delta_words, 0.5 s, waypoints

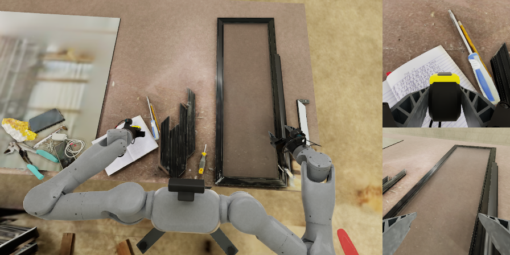R 395 994 292, -29 57 77, 94 3 34, 82. L -289 1111 323, 3 89 46, 100 -1 -6, 36. Camera 1202, 0 96 29, 100 0 0

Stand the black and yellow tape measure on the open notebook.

L left 29 down 45 near 17 tipnear 1 ccw 1 close 36
